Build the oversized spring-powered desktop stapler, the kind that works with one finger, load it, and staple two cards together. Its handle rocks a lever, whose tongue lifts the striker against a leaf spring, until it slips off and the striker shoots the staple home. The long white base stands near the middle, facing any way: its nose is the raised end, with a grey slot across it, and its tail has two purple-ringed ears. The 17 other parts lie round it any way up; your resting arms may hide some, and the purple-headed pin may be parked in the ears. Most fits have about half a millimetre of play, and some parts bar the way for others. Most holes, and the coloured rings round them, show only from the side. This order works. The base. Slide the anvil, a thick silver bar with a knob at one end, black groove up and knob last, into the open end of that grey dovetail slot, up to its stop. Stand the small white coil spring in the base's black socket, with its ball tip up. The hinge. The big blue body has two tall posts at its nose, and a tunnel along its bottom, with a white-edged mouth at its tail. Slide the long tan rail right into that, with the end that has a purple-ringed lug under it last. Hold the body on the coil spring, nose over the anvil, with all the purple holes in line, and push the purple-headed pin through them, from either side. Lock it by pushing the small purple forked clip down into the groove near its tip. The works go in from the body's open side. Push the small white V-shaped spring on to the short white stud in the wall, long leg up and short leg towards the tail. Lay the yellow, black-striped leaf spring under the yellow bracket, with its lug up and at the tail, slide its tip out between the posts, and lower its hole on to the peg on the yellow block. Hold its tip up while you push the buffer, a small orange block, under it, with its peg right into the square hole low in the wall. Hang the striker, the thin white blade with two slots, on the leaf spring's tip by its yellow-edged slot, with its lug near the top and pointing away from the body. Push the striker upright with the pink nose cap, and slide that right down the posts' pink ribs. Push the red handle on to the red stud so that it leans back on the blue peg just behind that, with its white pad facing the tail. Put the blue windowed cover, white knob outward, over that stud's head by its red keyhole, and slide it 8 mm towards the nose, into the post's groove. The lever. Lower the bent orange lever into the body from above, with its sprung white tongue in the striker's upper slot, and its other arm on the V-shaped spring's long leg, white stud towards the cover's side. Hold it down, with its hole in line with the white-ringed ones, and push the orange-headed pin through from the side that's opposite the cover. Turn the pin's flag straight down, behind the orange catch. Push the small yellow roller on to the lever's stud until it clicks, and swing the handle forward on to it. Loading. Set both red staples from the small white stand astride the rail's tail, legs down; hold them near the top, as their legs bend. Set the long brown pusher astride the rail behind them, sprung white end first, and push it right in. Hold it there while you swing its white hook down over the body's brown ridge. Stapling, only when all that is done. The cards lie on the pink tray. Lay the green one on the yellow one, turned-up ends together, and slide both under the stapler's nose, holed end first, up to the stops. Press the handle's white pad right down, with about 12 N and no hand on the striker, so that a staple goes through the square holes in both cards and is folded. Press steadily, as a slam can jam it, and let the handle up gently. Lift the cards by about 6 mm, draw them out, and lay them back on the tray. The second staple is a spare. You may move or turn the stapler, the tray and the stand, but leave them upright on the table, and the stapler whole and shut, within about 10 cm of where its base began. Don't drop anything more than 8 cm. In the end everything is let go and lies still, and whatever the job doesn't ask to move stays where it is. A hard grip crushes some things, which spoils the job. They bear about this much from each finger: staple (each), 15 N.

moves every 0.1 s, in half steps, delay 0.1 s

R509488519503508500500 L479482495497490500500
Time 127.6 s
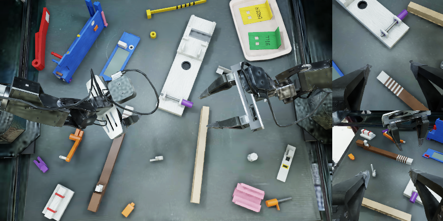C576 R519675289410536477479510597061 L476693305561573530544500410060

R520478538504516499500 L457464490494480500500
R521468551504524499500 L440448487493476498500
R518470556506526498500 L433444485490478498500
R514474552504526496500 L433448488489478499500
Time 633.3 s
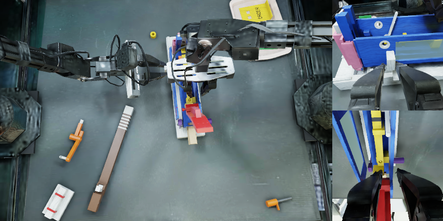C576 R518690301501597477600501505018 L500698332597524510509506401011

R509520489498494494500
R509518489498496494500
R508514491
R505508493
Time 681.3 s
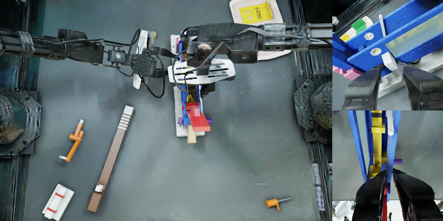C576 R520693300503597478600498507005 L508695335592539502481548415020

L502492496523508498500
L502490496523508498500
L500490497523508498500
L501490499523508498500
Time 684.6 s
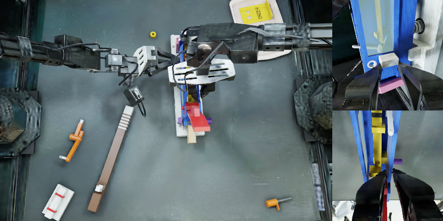C576 R520693300503597478600498507005 L509690332593536507463593503020

L502504490
L500506492
L502504490
L502504493
L502504490
L503502492
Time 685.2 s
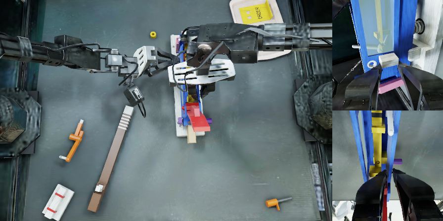C576 R520693300503597478600498507005 L509690332593536507464593503020

L502502493
L502502493
L502502493
L502500496
L502500493
L502500493
L502500493
L502500496
L502502496
L502500496
L502500496
L502500496
L502500496
L502500496
L502502496
L502500493
L502500496
L493496501501502499504
L483492507
L470490505
R501500504 L466484507
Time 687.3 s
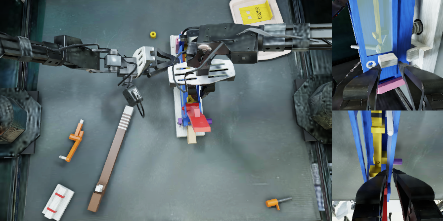C576 R520693300503597477600498508005 L507691331593537506463593503023

R503502503 L467480505
R501500504 L470478508
R502500506 L478478511
R502500506 L486480515489492497500
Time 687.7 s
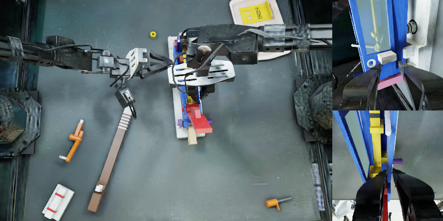C576 R520693300503597477600499508005 L503690329593537504463593504023

R501500507 L492482512475486496500
R502500506 L494484514466482495500
R502500506 L495484512463482495500
R502500506 L494484514462482496500
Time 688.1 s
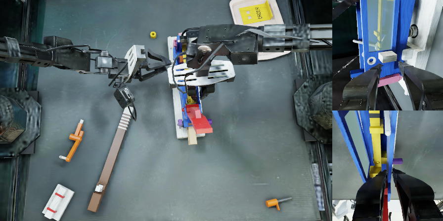C576 R520693299503597477600499508005 L502690330593537504464592482023

R501500504 L495484512462482496500
R502500506 L496480517463480495500
R501500504 L498482518463480495500
R501500504 L496484522463478495500
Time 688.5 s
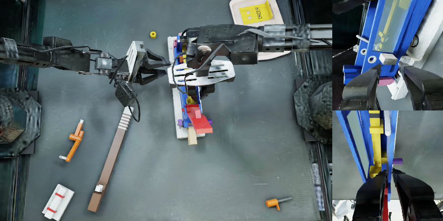C576 R520693300503597477600499508005 L502690329593537502467584457024

R501500504 L497484524463478495500
L497486527463478495500
R501500504 L497486527462478496500
L497486527462478496500
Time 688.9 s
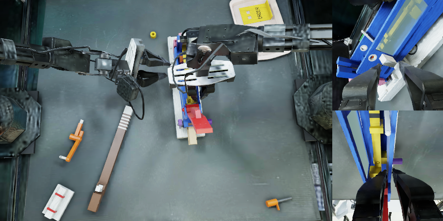C576 R520693300503597477600499508005 L502691329593537502474571435024

L497486530462478496500
L497486530463478495500
L498486528465478497500
L498488531465478497500
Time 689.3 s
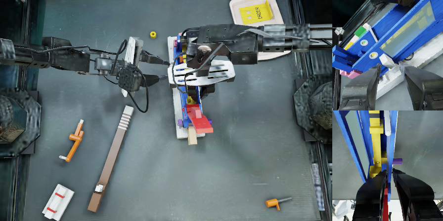C576 R520693300503597477600499508005 L501692328593537501480553418024

L496484538463476495500
L497482551462472494500
L495478555462472494500
L497478556463472495500
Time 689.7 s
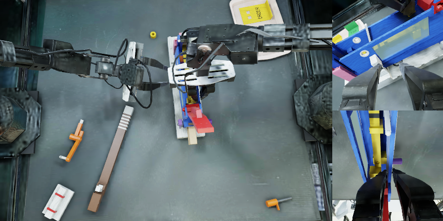C576 R520693300503597477600499508005 L501694325593538499486530406024

L497478556465472494500
L498476561468472494500
L495476561471472494500
L496476562483476493500
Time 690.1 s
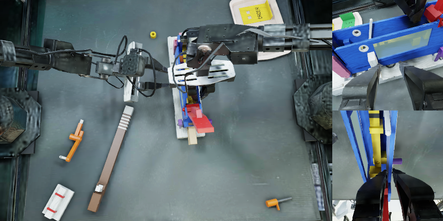C576 R520693300503597477600499508005 L501695324593538498495508400024

L495478563495482494500
L495476563500484494500
L495478563500484494500
L496476562502484493500
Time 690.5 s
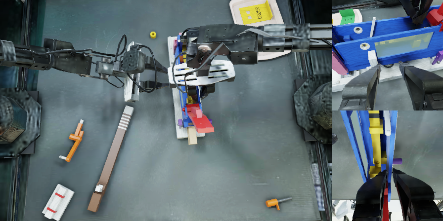C576 R520693300503597477600499508005 L501695324593538498496505400024

L496476562502484493500
L496480552502488496500
L498484531502492496500
L499492514
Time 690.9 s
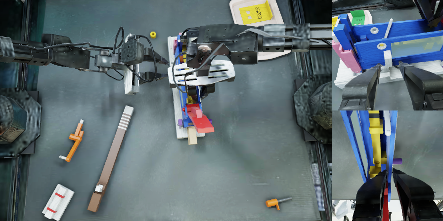C576 R520693300503597477600499508005 L500693332593536505503505400024

L500496506
hold
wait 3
L504504496499496499500
L510510491496490498500
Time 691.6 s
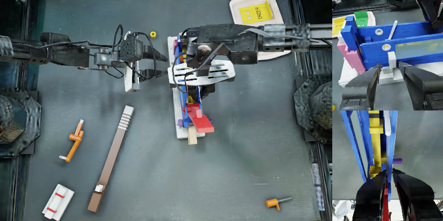C576 R520693300503597477600499508005 L500692333594535507505506400024

L508512485494492500500
L510522478494496502500
L509526484496494504500
L506530486496496504500
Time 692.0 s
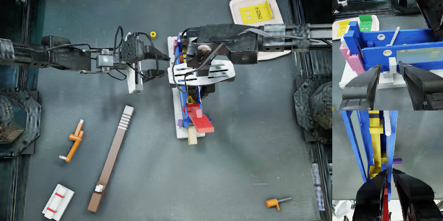C576 R520693300503597477600499508005 L502691333594532512511504401024

L511526488496500504500
L513524491
L516524491
L513524491
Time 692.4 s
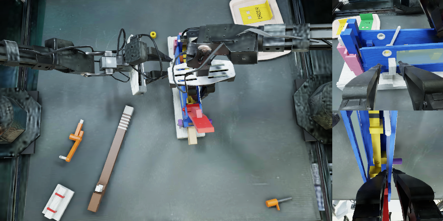C576 R520693300503597477600498508005 L504693332594532512512503401024

L508522491
L503520489
L502518487
L502518487
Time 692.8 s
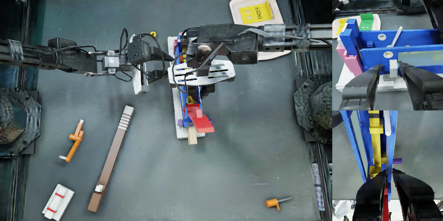C576 R520693300503597477600498508005 L504693333594532512512503401024

L502518487
L502514490
L500508494
L500504497
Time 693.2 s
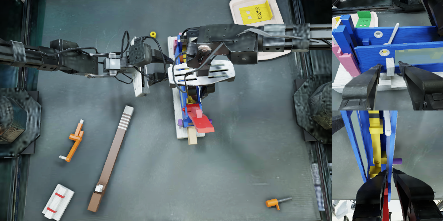C576 R520693300503597477600498508005 L505695331594534511511503401024

hold
hold
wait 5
L499500501500498500476
L499502499500500500476
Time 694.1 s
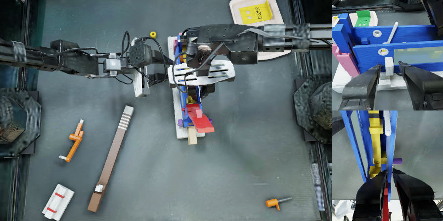C576 R520693300503597477600498508005 L505695332593534512512502401011

L500500500500500500489
L500500497500502500490
L500500497500500500490
hold
hold
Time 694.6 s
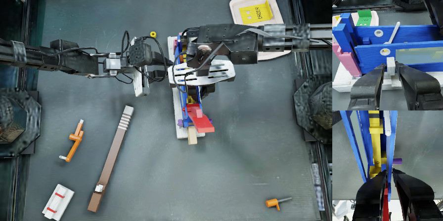C576 R520693300503597477600498508005 L505695332593534512512503401011

L499502496
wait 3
L499502496
hold
L500498500503500500490
L501492501506500498490
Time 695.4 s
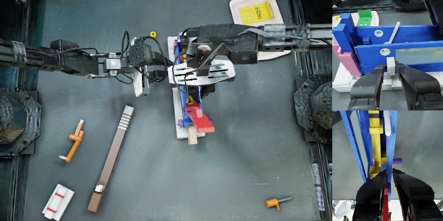C576 R520693300503597477600498508005 L505695332593534512512503401011

L500492506506500498490
L500492506506500495490
L501494504504502496490
L502496506502502496490
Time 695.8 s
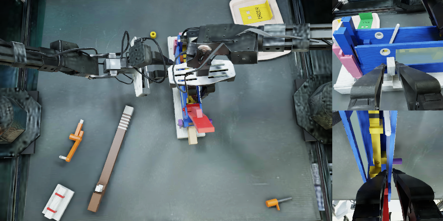C576 R520693300503597477600498508005 L505694332594532513511506401011

L505498506500504497490
L505500506500506497490
L505498509
L505494509
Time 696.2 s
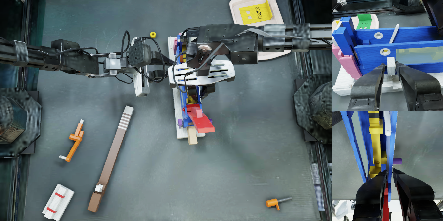C576 R520693300503597477600498508005 L506695332595531510509505401011

L505494509
L504496507
L504494507
L504496507
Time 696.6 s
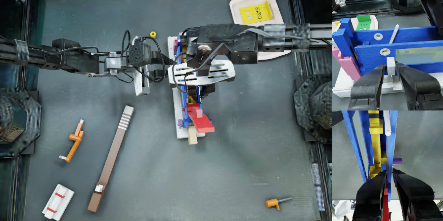C576 R520693300503597477600498508005 L506694332595530510508506400011

L501498507
L501498507
L500500506
L501498504
hold
L498500504
hold
L500498503
hold
L500498503
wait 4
L498500504
L498502507
L498502507499498499490
L498502507
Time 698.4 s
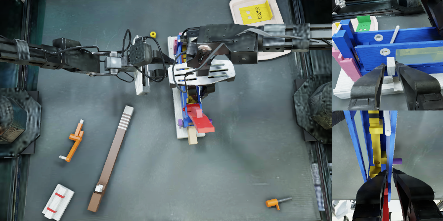C576 R520693300503597477600498508005 L506694333595530510508506401011

L500500506
L498500507
L497502508
L500502508
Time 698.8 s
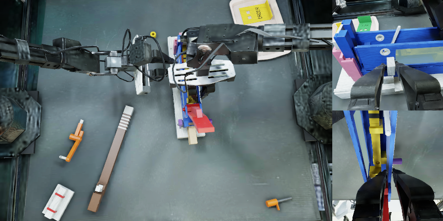C576 R520693300503597477600498508005 L506694333595530510508506401011

L498502507
L500502506
L500502506
L500502506
L500500506
L500500506
hold
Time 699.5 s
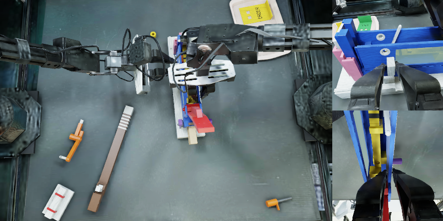C576 R520693300503597477600498508005 L506694333595530510509505401011

L498500504
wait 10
L501498501
L500500506
L500500506
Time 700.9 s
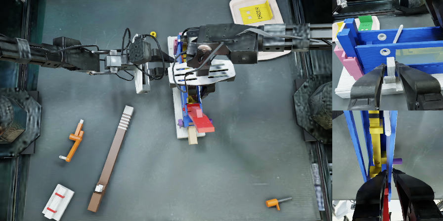C576 R520693300503597477600498508005 L506694334595530510509505401011

L501498507
L500498508
L499498511
L500500508
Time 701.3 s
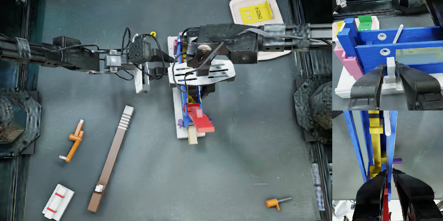C576 R520693300503597477600498508005 L506694334595530509508505400011

L500500508
hold
hold
hold
R496500501 L497500503
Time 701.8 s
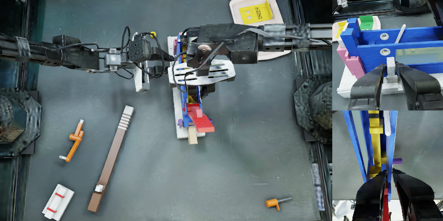C576 R520693300503597477600498508005 L506694335595530510509505401011

R493502501 L494498502
R486502499 L487498504
R480502502 L480498505
R474502501 L474500504500498500490
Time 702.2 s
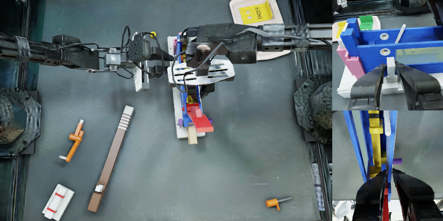C576 R519693300504597477600497508005 L505694335595530509508505400011

R472502501500498503496 L471498504
R473502500 L472500501
R473502497 L473498500
R473502497 L473498497500498500490
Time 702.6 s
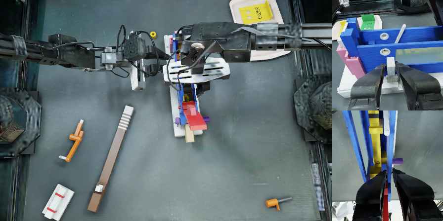C576 R517693301504597478600497508005 L502694336595529510509505401011

R478502493 L478498496
R481502493499498501496 L480498496
R484504491 L483498493
R485502489 L486498494
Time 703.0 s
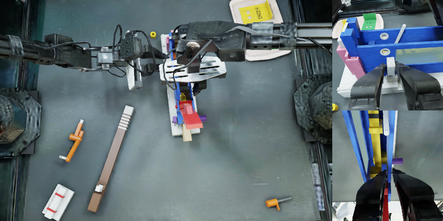C576 R515693302505597478600497508005 L500694337595529511510505401011

R488502489 L489498494
R489502488 L489498494
R489502488 L491498492
R489502488 L492498494
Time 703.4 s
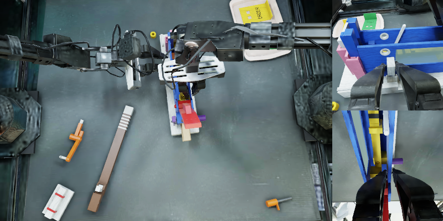C576 R514693302504598478600497509005 L500694337595529512511505401011

R494502490 L496498493
R495502488 L499498493
R498502489 L499500493
R499504490 L502498496
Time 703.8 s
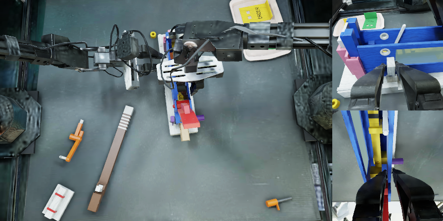C576 R513693302504598478600498509004 L499694337595530512511505401011

R498502489 L503498495
R499502490 L502498496
R499502490 L502500493
R499502487 L502498496
R499502490 L502498496
R498502489
R498502489497498500515 L501498499500500500520
R501502489497498500515 L503498497500500500520
R501500489497498500512 L501500499500500500516
R502496487 L501508501
R500472492 L480502499
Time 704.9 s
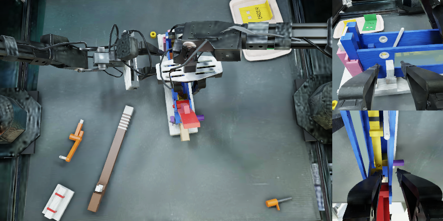C576 R513694303504598478600498508018 L499693336595529512511505401030

R501452499 L462496494
R510428505500492503500 L452488492499500501500
R519414507500486506500 L451486493496500501500
R524414508498482507500 L456490496496498504500
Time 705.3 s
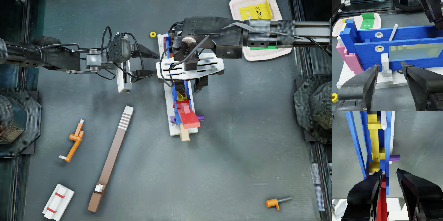C576 R516686302507597477599496513018 L493691333595530510509504401030

R532418506497476505500 L467502481488496511500
R542418502497468505500 L474516464479494519500
R537430499497472505500 L483518459481496517500
R538432498497470505500 L486524448478496520500
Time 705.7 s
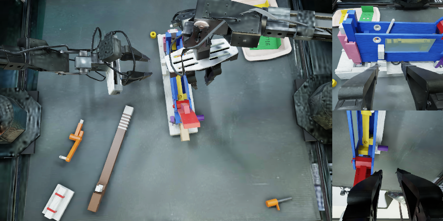C576 R523675303510597477596497529018 L488692329592537510512495401030

R543432497495464507500 L488528444473492524500
R547430490495458507500 L486534440469488528500
R546434488495456507500 L487532434470486529500
R543440486495454507500 L484530437470484529500
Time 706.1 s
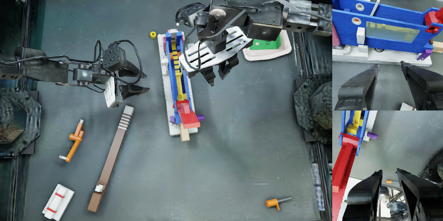C576 R532666303514596477586500551018 L484698318585552508521479405030

R541446485494454505500 L484524437473484530500
R539452481493454507500 L484518437474482528500
R538456480493454507500 L481516437477480528500
R535458477493454507500 L475516436477478528500
